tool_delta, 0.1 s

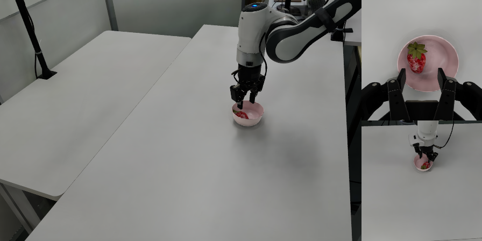R 196 647 887, 0 100 0, 84 0 54, 56. Camera 727, -4 62 78, 100 6 0

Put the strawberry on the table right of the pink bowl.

R502499532500500501499
